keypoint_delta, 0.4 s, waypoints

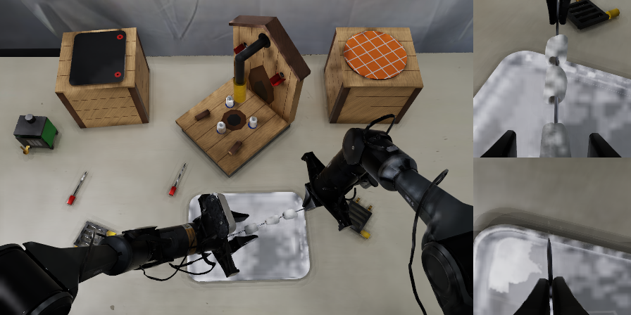R 148 773 276, -28 95 -12, 36 -1 -93, 2. L 14 773 226, 78 54 30, 36 0 -93, 38. Camera 852, -1 89 45, 100 1 0

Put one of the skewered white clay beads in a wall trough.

R500500500502500496498500504 L501501500503498495500499503
